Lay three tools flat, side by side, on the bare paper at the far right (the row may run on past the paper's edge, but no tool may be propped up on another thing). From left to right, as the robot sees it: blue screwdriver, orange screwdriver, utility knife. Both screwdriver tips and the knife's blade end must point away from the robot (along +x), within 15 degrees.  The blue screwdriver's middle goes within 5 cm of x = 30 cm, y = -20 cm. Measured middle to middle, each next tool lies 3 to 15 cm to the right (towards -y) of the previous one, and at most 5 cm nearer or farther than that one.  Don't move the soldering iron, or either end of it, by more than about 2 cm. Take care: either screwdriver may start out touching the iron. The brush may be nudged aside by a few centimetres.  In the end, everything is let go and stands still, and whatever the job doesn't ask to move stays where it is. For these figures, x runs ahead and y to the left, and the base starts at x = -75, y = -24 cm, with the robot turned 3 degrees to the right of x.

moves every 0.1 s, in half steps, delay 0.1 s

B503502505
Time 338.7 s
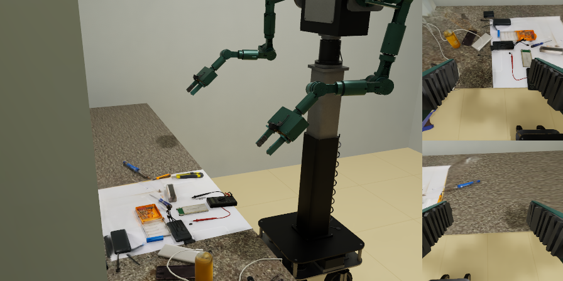C520 R468633818430567475468503595080e587585863 L547636603431568477467499594080e667584641 E500554

R494492498 L505506498 B505505511
R494492498 L507508498 B507507516
R496494499 L505504498 B509509519
R496496499 L505504498 B509510520
L505504498 B510510521
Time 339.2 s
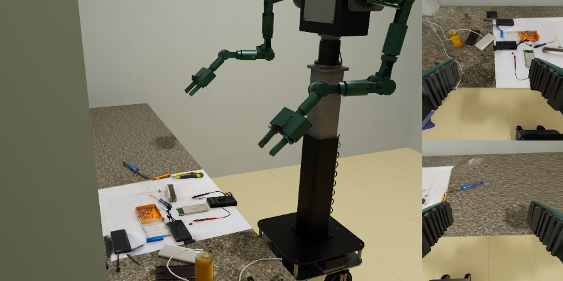C520 R466633811431567472466503594080e583585859 L550635598431568475464499593080e669584639 E500554

L503504499 B510511521
L503504499 B510510520
B510510520
B510510521
B509510521
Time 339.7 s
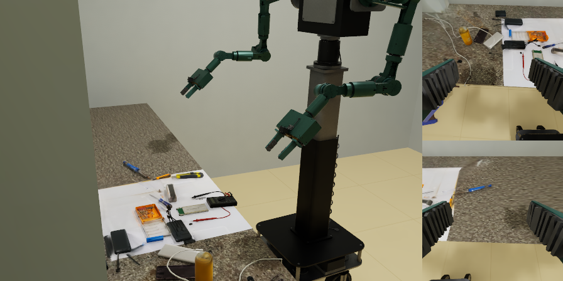C520 R462633799432566469462503592080e577585852 L556636590433568472460499592080e673584637 E500554

B509510521
B509510520
B510510520
B510510520
B510510521
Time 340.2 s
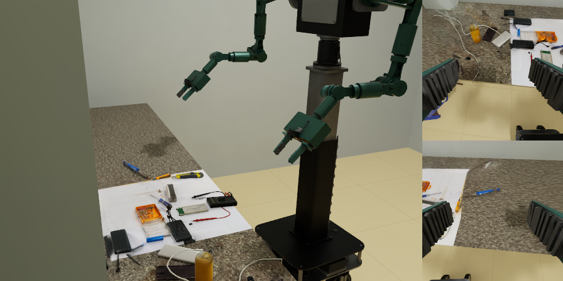C520 R458633786433566466457503590080e570585845 L563636582434568468456499590080e677584634 E500554

B510510521
B510510521
B510510521
B510510520
B510510520
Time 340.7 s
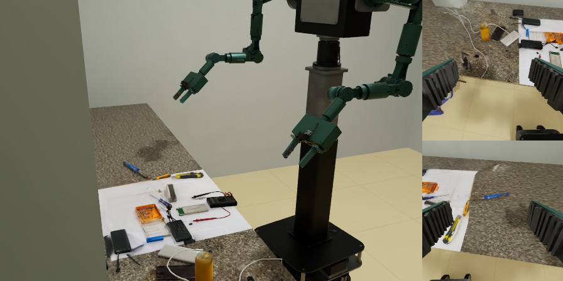C520 R455633772435566463452503588080e564585837 L570636574436568465451499587080e681584632 E500554

B509510520
B509510521
B509510521
B510510521
B510510520
